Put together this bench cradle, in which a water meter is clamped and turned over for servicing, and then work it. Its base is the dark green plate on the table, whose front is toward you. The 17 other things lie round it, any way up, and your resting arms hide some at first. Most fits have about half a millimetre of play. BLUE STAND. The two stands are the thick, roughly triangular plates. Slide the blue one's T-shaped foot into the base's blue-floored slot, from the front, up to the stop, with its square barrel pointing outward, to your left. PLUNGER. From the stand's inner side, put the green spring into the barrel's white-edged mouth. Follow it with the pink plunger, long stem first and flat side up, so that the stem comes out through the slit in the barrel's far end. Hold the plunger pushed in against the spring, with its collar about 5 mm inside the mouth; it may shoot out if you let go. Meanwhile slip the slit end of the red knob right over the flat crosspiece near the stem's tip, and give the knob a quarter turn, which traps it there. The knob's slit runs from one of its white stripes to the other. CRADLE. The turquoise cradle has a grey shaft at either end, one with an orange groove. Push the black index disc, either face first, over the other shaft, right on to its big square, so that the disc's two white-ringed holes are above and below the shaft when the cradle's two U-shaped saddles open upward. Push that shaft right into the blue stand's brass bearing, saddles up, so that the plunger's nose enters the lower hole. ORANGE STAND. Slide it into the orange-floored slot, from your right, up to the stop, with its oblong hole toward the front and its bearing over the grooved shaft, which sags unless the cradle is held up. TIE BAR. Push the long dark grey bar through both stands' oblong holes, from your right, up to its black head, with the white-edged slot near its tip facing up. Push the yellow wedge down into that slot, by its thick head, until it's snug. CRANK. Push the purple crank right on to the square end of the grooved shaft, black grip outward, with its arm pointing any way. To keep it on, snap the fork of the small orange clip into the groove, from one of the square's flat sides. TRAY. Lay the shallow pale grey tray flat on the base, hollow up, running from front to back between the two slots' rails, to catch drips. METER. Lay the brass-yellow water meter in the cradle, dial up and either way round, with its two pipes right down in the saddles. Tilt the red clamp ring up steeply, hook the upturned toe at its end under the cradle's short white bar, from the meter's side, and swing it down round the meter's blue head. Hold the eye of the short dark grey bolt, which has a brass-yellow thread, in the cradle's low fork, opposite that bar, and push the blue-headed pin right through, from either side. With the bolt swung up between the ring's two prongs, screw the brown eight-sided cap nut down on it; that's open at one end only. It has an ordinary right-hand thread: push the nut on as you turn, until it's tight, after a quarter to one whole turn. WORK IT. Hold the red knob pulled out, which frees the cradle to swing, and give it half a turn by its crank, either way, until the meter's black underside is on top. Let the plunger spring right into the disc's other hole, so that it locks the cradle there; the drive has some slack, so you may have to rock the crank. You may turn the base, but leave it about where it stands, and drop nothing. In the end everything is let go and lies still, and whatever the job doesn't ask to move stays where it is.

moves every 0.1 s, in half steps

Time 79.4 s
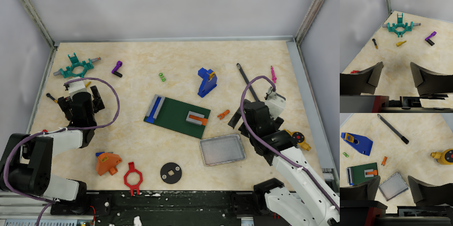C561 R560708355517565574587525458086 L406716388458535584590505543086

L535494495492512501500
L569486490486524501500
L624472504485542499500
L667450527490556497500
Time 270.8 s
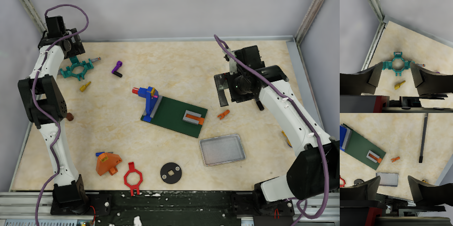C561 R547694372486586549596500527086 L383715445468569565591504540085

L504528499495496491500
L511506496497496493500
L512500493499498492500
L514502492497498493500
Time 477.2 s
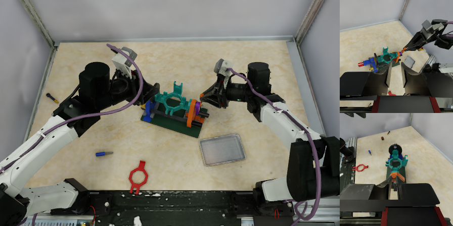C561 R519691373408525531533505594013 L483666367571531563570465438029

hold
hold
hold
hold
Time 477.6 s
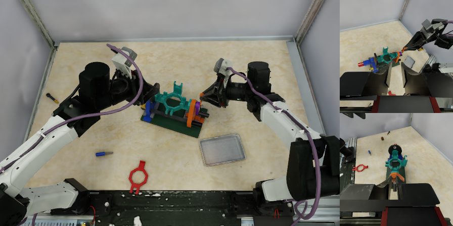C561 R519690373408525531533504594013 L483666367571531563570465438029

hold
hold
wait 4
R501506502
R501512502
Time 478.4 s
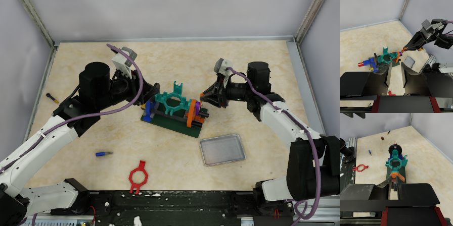C561 R519691373408525530533505594013 L483666367571531563570465438029

R501514502
R501510502
R500508500
R500506500
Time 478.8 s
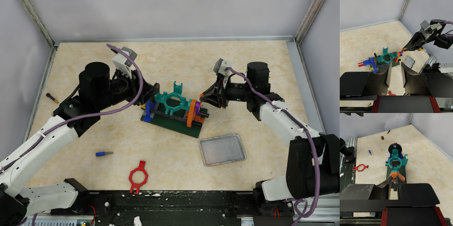C561 R519692373408525530533506594013 L483666367571531563570465438029

R500506500
R500506500
R500506500
R501508497
R500510496
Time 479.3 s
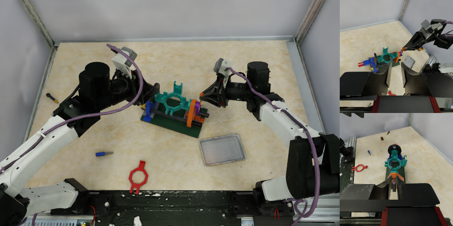C561 R519691374408525531533504594013 L483666367571531563570465438029

R500510496
R500506496
hold
hold
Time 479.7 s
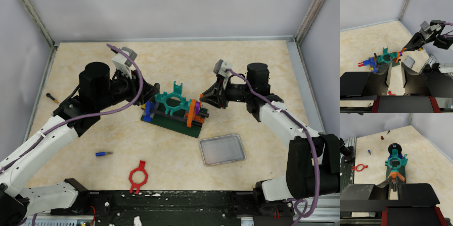C561 R519692373408525531533505594013 L483666367571531563570465438029

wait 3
R500502500
R501504502502500499490
R501506502
R501508502
R499510503
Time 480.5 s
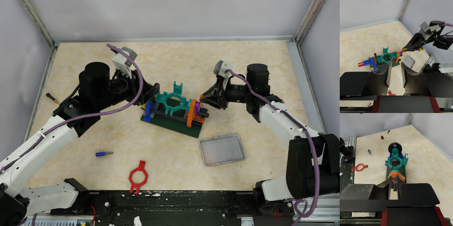C561 R519693373408525530533505594013 L483666367571531563570465438029

R499514503
R499516503
R501516504
R501516502
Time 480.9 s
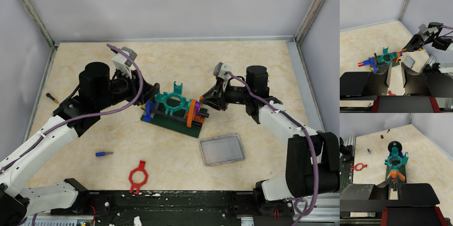C561 R519695373408525531533505594013 L483666367571531563570465438029

R500518500
R499518498
R500518500
R500500500500500500490
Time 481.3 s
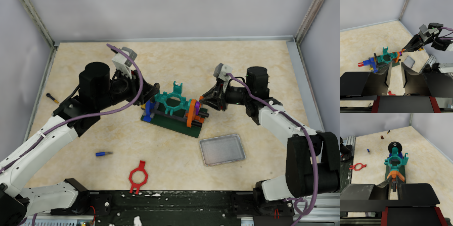C561 R519695373408523531532503595013 L483666367571531563570465438029

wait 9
R498502501497502499490
R497504503495502498490
R497508503495502498490
R497510503
R497514503
R496520501495502498490
R498520501495502498490
R498520501495502498490
R498520501495502498490
R498520501495502498490
R498520501495502498490
R498520501495502498490
R498520501495502498490
R498520501495502498490
R498520501495502498490
R498520501495502498490
R498520501495502498490
R498520501495502498490
R497524499492502497490
R497530497490504495490
R499534496487504494490
R500538494485504495490
R501540491483504496490
R500544489483504494490
R502542489483504494490
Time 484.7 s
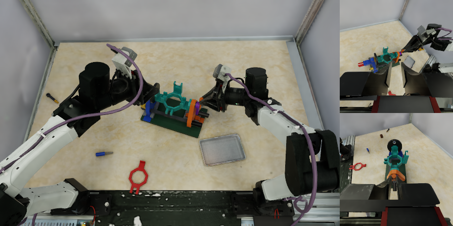C561 R519697373408525531533505594013 L483666367571531563570465438029

R502536489485504495490
R502536489485502495490
R502536489485502495490
R502536489485502495490
R502536489485502495490
R502536489485502495490
R502536489485502495490
R502534489485502495490
R501534487485502495490
R500528489488502496490
R501522491490500497490
R500514496493500498490
R502506499497500499490
R503502501500502500490
R502498506
R502498506
R504498505
R502498506
R502498506
R502498506
R502498506
R502498506
R501498504
R501498504
R501496504
R501496502
R501496502
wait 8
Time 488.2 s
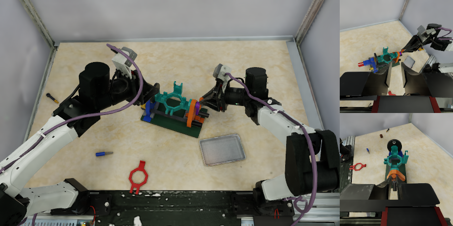C561 R519697373408525531533506594013 L483666367571531563570465438029

R501498502502500499514
R500498500503500501510
R501498502503500501509
R497494499
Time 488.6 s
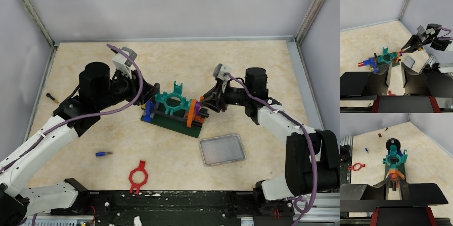C561 R519698374409526533535506593023 L483666367571531563570465438029

R497494497
R497494497503496503500
R497494497
R497494497
R527500475497494499500
R557508452490492495500
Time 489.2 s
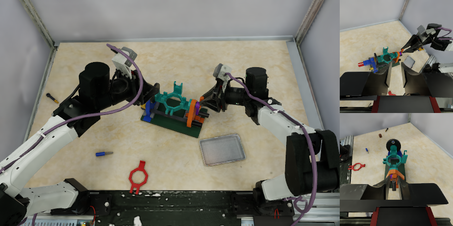C561 R521698373409526532535505594023 L483666367571531563570465438029

R564514428471496479500
R551514410455498466500
R522524386442494439507
R513542368433494415507
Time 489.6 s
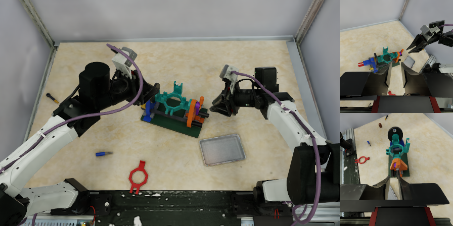C561 R527697366414543527536514592027 L483666367571531563570465438029

R515564355440486390527
R527572352450482376522
R542568366470474368534
R553562381485470366520
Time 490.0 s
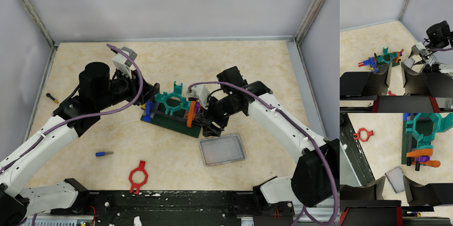C561 R521704346444583505528514595062 L483666367571531563570465438029

R557554398501464369531
R559542415516460374518
R551536431527454387512
R543530445536450398500
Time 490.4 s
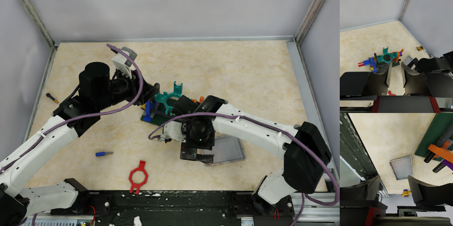C561 R520713331494600501503499600086 L483666367571531563570465438029

R539534457531456419500
R538538466523464437500
R544524485516482457500
R548512496509492469500
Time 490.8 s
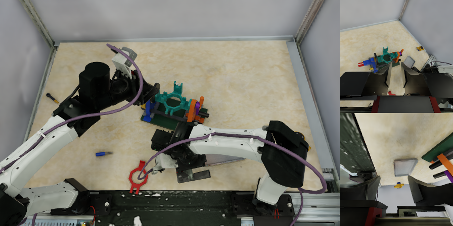C561 R520719324516598511483492598086 L483666367571531563570465438029

R541500506509498479500
R536496505506500483500
R536498503504500483500
R535498502504500483500
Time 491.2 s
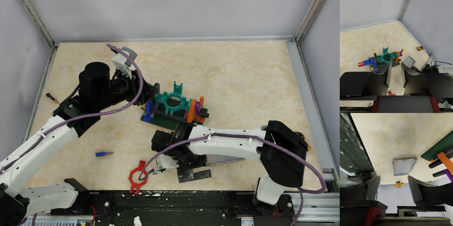C561 R521719325518598513482490598086 L483666367571531563570465438029

R534498500502500484500
R527496498501500487500
R520496497500500489500
R512498498500500494500
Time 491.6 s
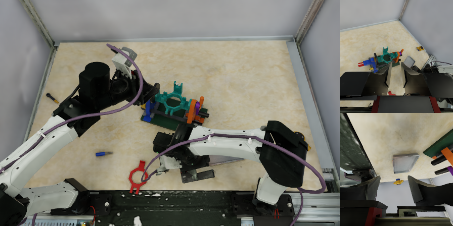C561 R524718325523596515482489598086 L483666367571531563570465438029

R506500498
hold
hold
hold
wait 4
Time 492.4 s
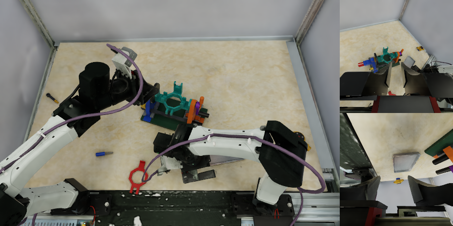C561 R525718325524596515482490598086 L483666367571531563570465438029

R491528505500500506460
R485552510502498510460
R481570516503498514460
R474554516503498514485
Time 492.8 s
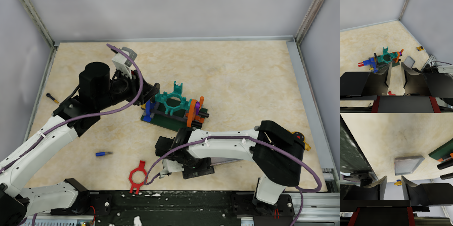C561 R526725325525596514482490598039 L483666367571531563570465438029

R475546518503498514483
R481538516502498512491
R491540514501496508495
R494536513500496506500
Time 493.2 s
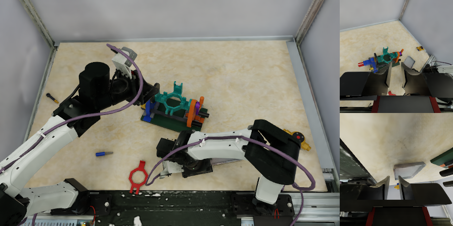C561 R526731325524596515482489598027 L483666367571531563570465438029

R494528511500496506500
R494522511500498506500
R497518508
R498518507499498503500
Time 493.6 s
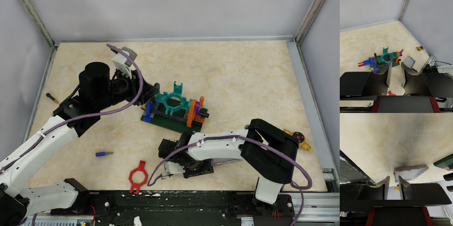C561 R527734326524596514483490598027 L483666367571531563570465438029

R500518506
R498516507
R497512508
R493506509
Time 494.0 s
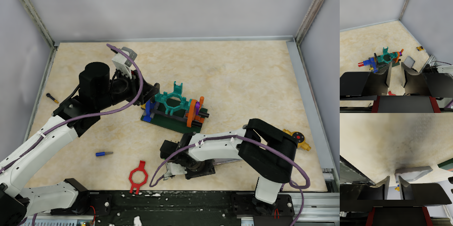C561 R529735325526596514483491598027 L483666367571531563570465438029

R488504509
R488502509
R488502509
R490502508
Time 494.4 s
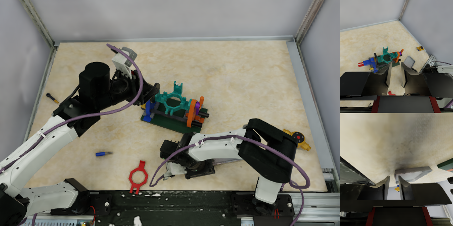C561 R529736326525596514482490598027 L483666367571531563570465438029

R490502506
R491502505
R494500502
hold
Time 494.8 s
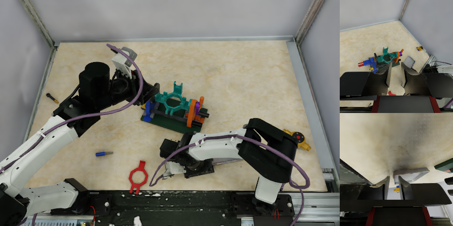C561 R528736327523596515481490598027 L483666367571531563570465438029

hold
hold
R499500498500502500474
R499500498500502500474
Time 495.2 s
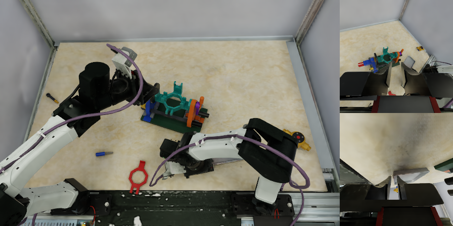C561 R528736327523596515481490598010 L483666367571531563570465438029

R499500498500502500483
hold
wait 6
R504464488494504500499
R506430476489508500499
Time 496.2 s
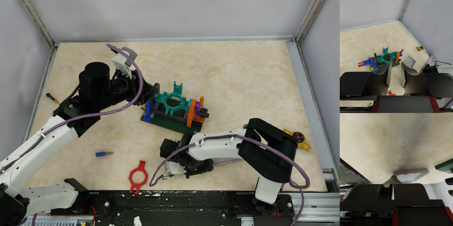C561 R528735326524596513482491598002 L483666367571531563570465438029

R475390469485516517499
R438360466485522538499
R411348464484524553499
R402350458481522557499
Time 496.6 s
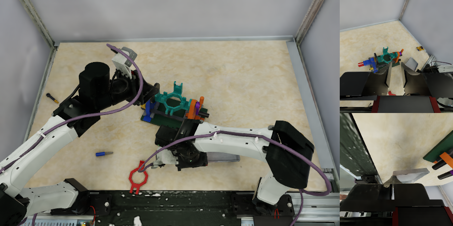C561 R517717324505600507494494600002 L483666367571531563570465438029

R402354457479514555499
R398356454477506556499
R398356458480496555499
R399354460483488556499
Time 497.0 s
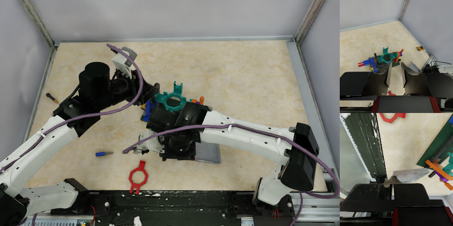C561 R501696320478597499498501600002 L483666367571531563570465438029

R395358472498468555499
R390368482510452554499
R398432507536424533499
R404492529559404514499
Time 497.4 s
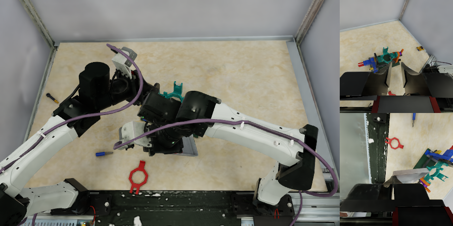C561 R487680318457590497478493597002 L483666367571531563570465438029

R432568546570400488499
R448608561577402472499
R475632563574412463499
R486634563568418459499
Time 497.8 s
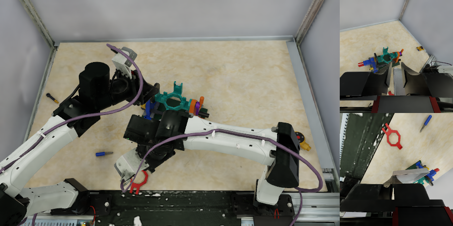C561 R484698322474596505436479574002 L483666367571531563570465438029

R487626561560424460499
R484616560554430462499
R485616551545438466499
R489620543537446468499
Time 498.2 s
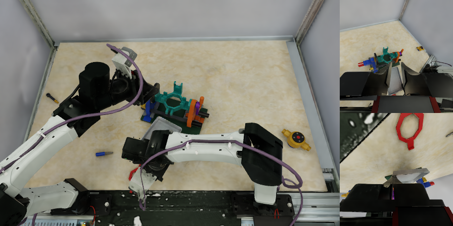C561 R486716327492598517415484550002 L483666367571531563570465438029

R496600534526462477499
R501580530518476485499
R494540524513486495499
R488514520511490500499
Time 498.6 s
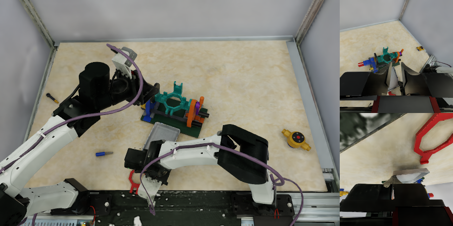C561 R488732330502597522407493537002 L483666367571531563570465438029

R488500518510492503499
R492498514509494501499
R494498513509494501499
R496498512508494499499
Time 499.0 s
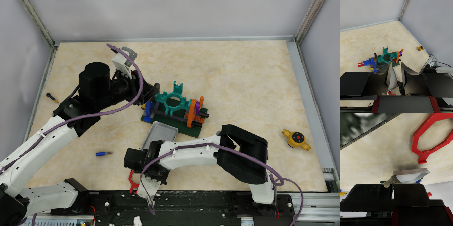C561 R486731330500597524407491536002 L483666367571531563570465438029

R497500510506496500499
R500500506
R501502504
hold
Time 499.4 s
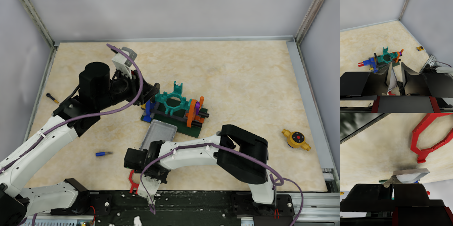C561 R486731332500596527406490534002 L483666367571531563570465438029

hold
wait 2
R504504509499498496499
R509506522498496494499
R515504544498494494499
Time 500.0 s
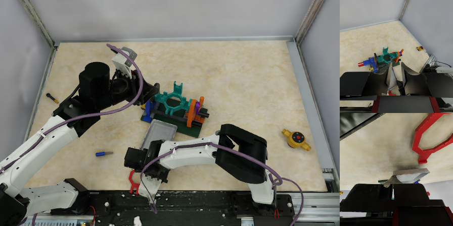C561 R487732333501596526406492533002 L483666367571531563570465438029

R517500560
R520498567
R517498566
R516496564499494503499
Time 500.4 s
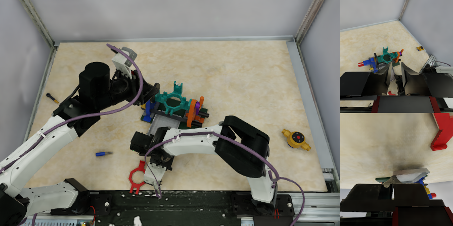C561 R491733344504596527406494534002 L483666367571531563570465438029

R516496563499494503499
R515496561498494505499
R512496553498494505499
R505496541498494505499
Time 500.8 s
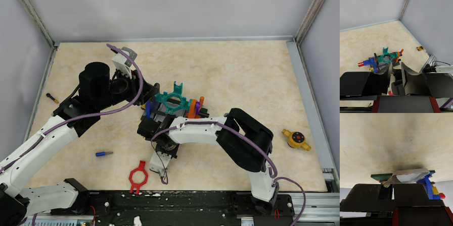C561 R496733355504596527406494534002 L483666367571531563570465438029

R502496532496496506499
R499496524496496506499
R495496521496498506499
R491496516496498506499
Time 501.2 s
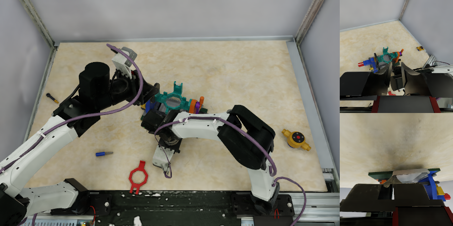C561 R498733358504596527406495533002 L483666367571531563570465438029

R491496516498500505499
R491496516498500507499
R490494519498502507499
R493494522498502507499
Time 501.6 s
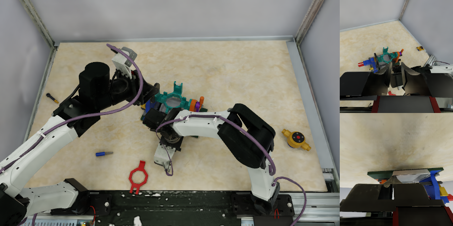C561 R499733360505596527406495533002 L483666367571531563570465438029

R492494518497502508499
R488494513497502508499
R486494508497500508499
R485494506498500507499
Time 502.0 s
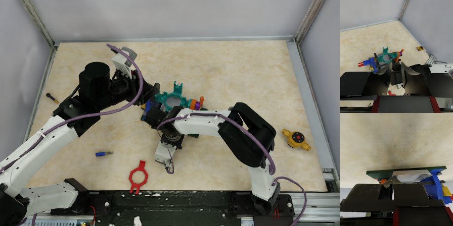C561 R500733362504596527406495534002 L483666367571531563570465438029

R485494506498500507499
R485494506498500507499
R485494506498500507499
R487494505
R488494502
R491494499
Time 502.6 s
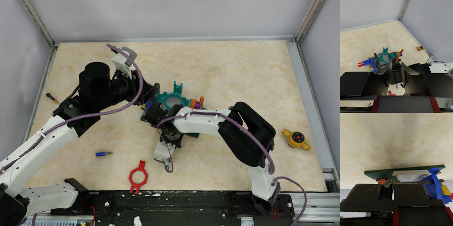C561 R499733363503596526406493534002 L483666367571531563570465438029

R494496500
R496496500
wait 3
R504498500500502494499
R508500499500502489499
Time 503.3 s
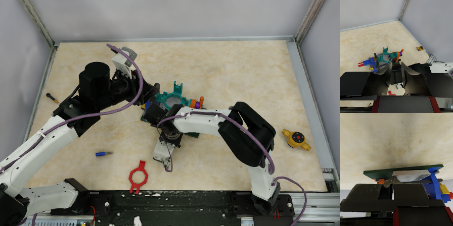C561 R497732363501596526406492534002 L483666367571531563570465438029

R506502498499502487499
R507508495498502484499
R512508493499502486499
R512506493499502487500
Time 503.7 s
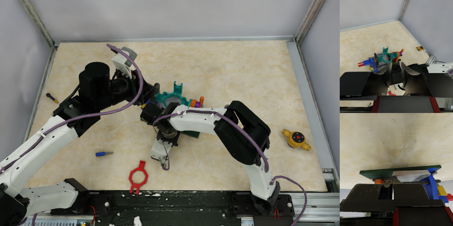C561 R496733364503597526406494534002 L483666367571531563570465438029

R516502492500502489499
R514502492501502491499
R514502492501502491500
R514502492501502491500
R514502492501502491499
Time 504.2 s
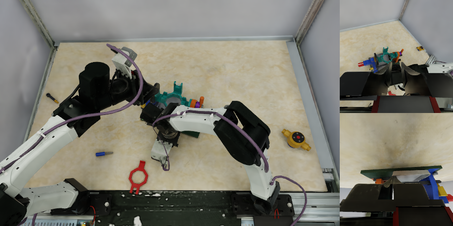C561 R496733364505596526406496534002 L483666367571531563570465438029

R510502494500502494500
R509502496
R504502499
hold
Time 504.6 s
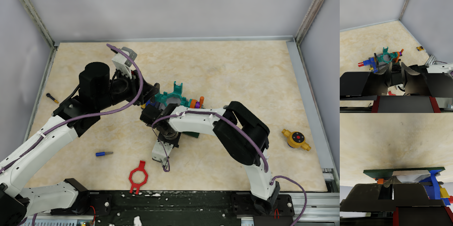C561 R498733363508596526406498535002 L483666367571531563570465438029

hold
hold
hold
R500500500500500500514
R500500500500500500509
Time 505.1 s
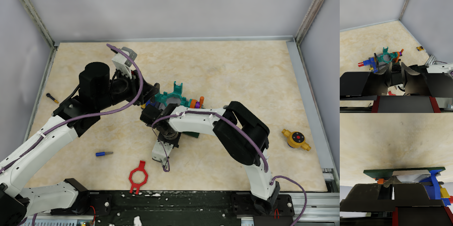C561 R498733363508596526406498535007 L483666367571531563570465438029

R500500500500500500508
hold
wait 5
R503490497497502499500
R509482495
